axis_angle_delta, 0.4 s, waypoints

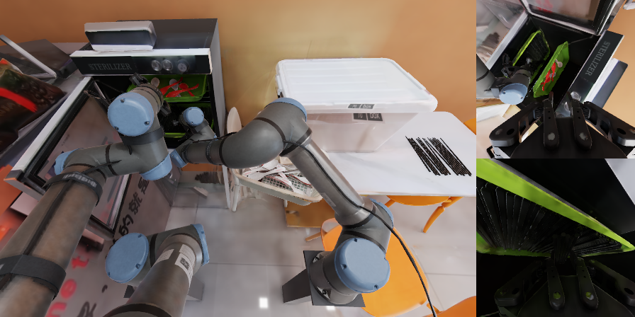R 708 339 96, 66 44 -61, -56 83 0, 35. L 446 293 424, 89 26 -37, 19 54 82, 31. Camera -113 -5 760, 64 4 -77, 3 -100 -2

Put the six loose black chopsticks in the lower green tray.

right position: 0.0 0.0 -0.3; rotation: -0.39 0.81 0.43 0.8; gripper: 0.6
left position: 0.0 0.0 0.0; rotation: 0.32 -0.77 -0.56 0.5; gripper: 3.2
